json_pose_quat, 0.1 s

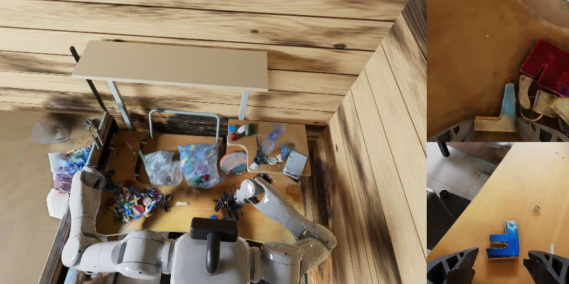R 252 -20 45, -30 56 -77, 88 47 0, 46. L 356 533 14, 24 -11 -96, -41 -91 0, 35. Camera -99 -3 1283, 52 3 -85, 8 -100 1
{"right": {"position": [0.252, -0.020, 0.045], "rotation": [0.289, -0.484, -0.807, -0.175], "gripper": 0.046}, "left": {"position": [0.356, 0.533, 0.014], "rotation": [0.027, 0.969, -0.210, 0.130], "gripper": 0.035}}

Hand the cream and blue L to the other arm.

{"right": {"position": [0.252, -0.020, 0.046], "gripper": 0.018}, "left": {"position": [0.356, 0.533, 0.018], "gripper": 0.028}}
